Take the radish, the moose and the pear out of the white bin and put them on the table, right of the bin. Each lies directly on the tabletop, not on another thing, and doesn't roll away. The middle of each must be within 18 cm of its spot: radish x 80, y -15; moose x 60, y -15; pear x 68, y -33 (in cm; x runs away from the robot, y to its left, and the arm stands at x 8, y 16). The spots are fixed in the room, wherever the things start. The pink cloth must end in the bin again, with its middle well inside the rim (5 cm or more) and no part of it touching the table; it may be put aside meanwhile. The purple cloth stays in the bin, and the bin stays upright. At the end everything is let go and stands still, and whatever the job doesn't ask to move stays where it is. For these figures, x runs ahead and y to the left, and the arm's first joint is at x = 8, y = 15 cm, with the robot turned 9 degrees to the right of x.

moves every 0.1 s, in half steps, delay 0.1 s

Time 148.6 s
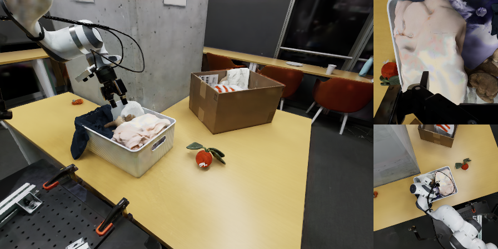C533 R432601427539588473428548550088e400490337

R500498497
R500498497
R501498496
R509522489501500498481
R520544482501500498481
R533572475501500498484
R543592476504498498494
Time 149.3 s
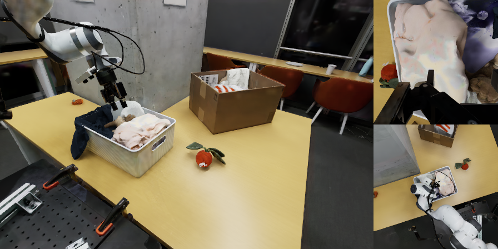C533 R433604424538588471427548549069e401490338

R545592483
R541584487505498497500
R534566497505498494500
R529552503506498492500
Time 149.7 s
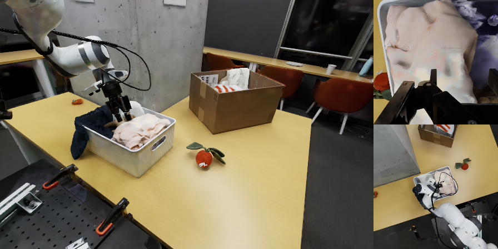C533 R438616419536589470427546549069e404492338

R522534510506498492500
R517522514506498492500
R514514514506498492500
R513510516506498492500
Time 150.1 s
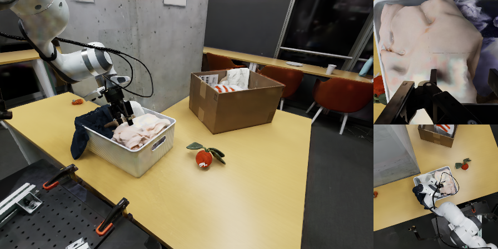C533 R439619418536588470426546549069e405494339

R513510516506498492500
R511510512505498494500
R508510506
R505506504
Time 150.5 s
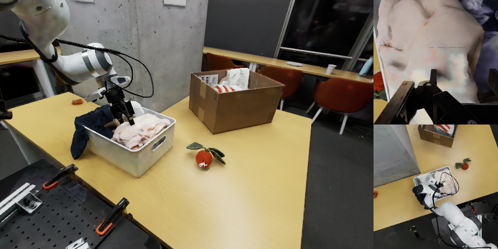C533 R441620420538588473427547550069e405494339

hold
hold
R499496502
R499496502
R499496502
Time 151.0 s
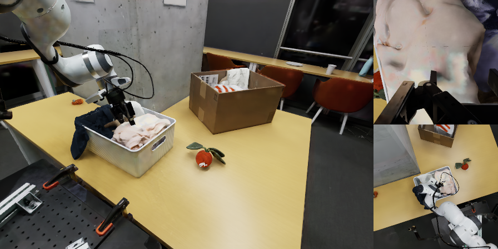C533 R441621420539588474427547550069e405495340

hold
hold
hold
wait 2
R500496500500500500460
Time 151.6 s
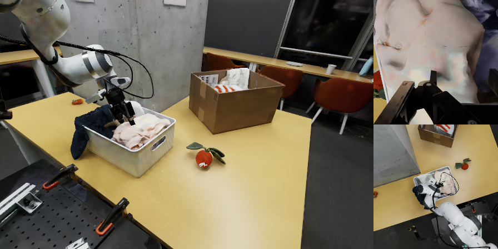C533 R441621420539588474427547550069e405495340

R500496500500500500460
R500498500500500500460
R498498499500500500460
R498500499500500500460
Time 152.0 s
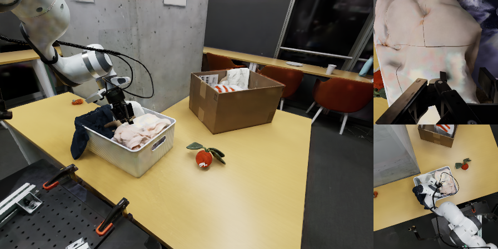C533 R441620421540588474427547550043e405495340

R500502497499502502462
R503506493497502500470
R503506493497502500470
R503506493499502502470
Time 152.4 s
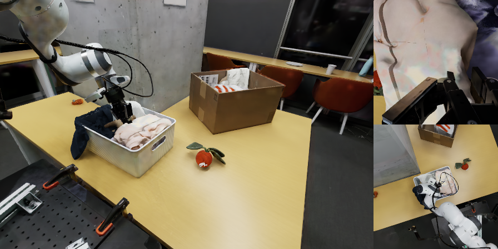C533 R441619421540588474427547550030e404494339

R502506494
R499506494
R499506494
R498506496
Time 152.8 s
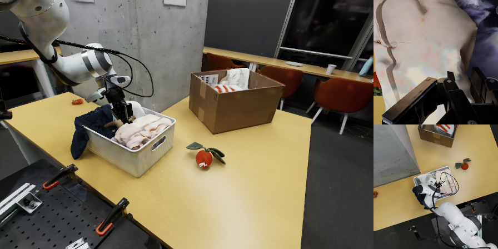C533 R441620421540588474428548550030e404494339

R498506496
R497504497
R497504497
R496504499
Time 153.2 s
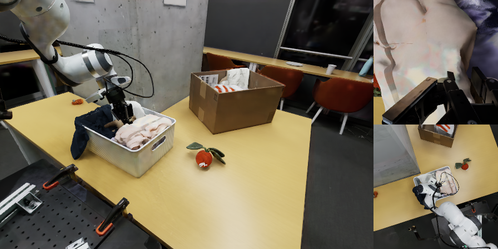C533 R442620421540588474428548550030e404494339

R496502499
R496502499
R496502499
R494502501
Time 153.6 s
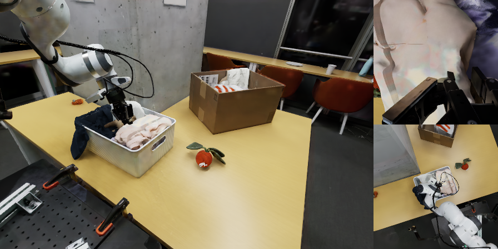C533 R442620420540588474428548550030e405494339

R494502501
R496500502
R496500502
hold
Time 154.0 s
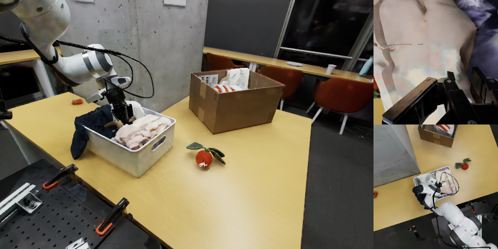C533 R441620420539588473428547550030e405495339

hold
hold
R499484502
R499468502
R499428502
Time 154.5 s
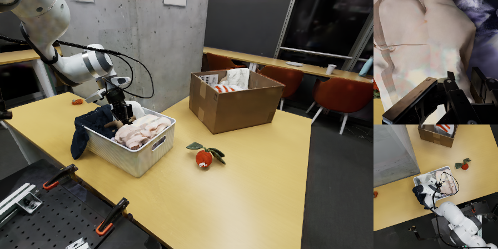C533 R441620420539588473428547550029e405494339

R500390500
R503340500
R507302498
R512282492
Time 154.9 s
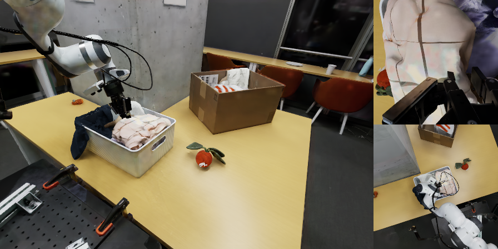C533 R440609421538589473428547551029e404490336

R514278486
R537296461
R560316438
R594366406498498499490
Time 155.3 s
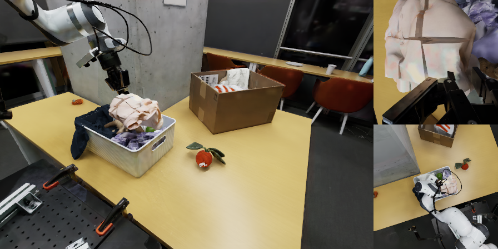C533 R442581419538588473428547552029e402478326

R617408379498500499490
R631450359
R633474353498500499490
R632484357
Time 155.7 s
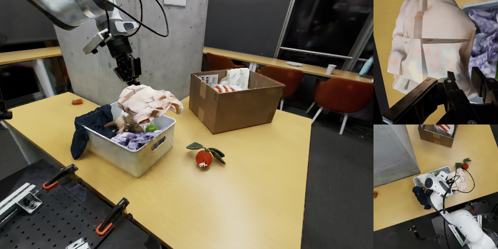C533 R462569401537588470429548553029e404470314

R629486360504498498490
R630484363505496497490
R630484366505496494490
R631490367505494494490
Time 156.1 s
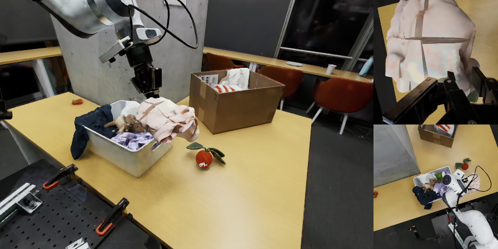C533 R479571383534589469430546555029e406466306

R633494371503494493490
R635504375503492493490
R637512379502492491490
R637522382502490491490
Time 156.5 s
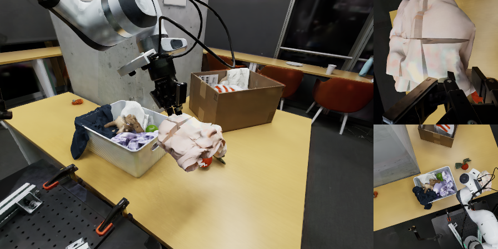C533 R498574363533589469431545557029e409464299

R638530388502490491490
R640544395501490493490
R643554400499490492490
R644566406498490493490
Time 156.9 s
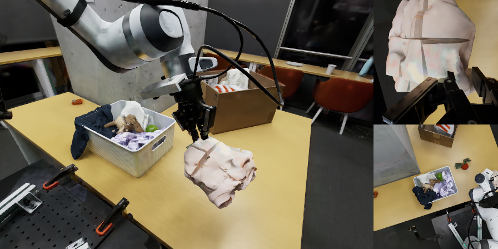C533 R517581345534589470432545558029e415466297

R644574411498490493490
R640590423498490493490
R638602432496490492490
R618626449496488492490
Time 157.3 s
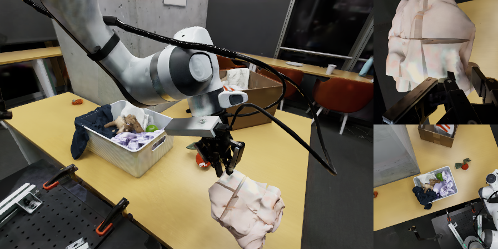C533 R532596329533590471432544558029e427472299

R603642465495488491490
R577656485495488491490
R558664501496490489490
R543654517498492490490
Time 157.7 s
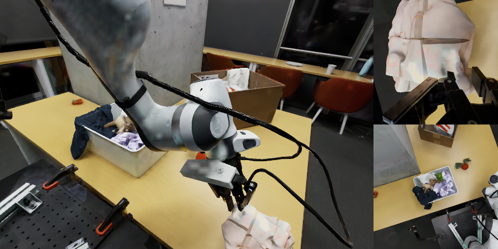C533 R541620320533590471431544557029e440485304

R535640523498492490490
R533610527496492489490
R533584527497490487490
R537554525496490486490
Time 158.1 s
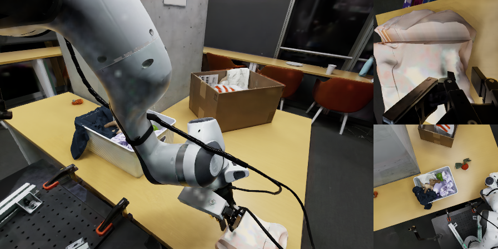C533 R539646321532590471430543558029e448501310

R536534522497490487490
R536510519496492489490
R537492517496492489490
R537482515496492489490
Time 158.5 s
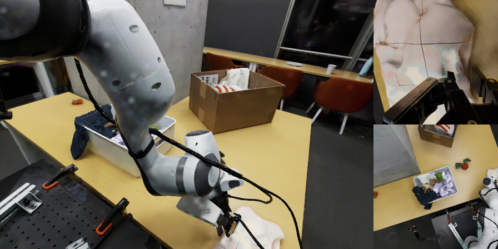C533 R539652322532590471431543558029e450507313

R535478513498490490490
R533478514498490490490
R531478512498490490490
R525482510496492492490
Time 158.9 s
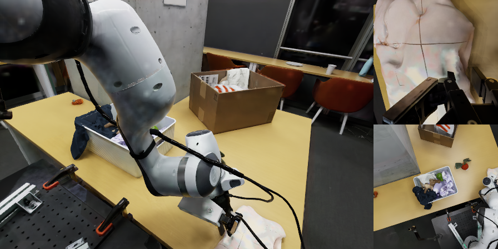C533 R541652323534589471431545556029e450508313

R516488508498496496490
R508496506
hold
hold
